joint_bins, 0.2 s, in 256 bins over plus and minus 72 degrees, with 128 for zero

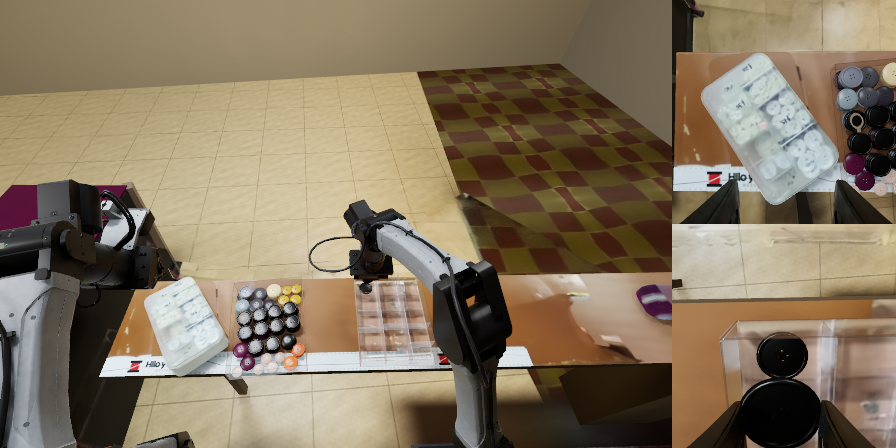R joints 24 120 99 -61 4 24, 401 -106 78, 15 0 -99, 0 -100 0, 35. L joints 14 78 98 -83 5 12, 279 327 305, 46 1 -89, 0 -100 -1, 43. Camera -53 -2 815, 65 -3 -76, -3 -100 1

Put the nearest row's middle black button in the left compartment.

128 128 128 128 128 129 83 128 128 128 128 128 128 110
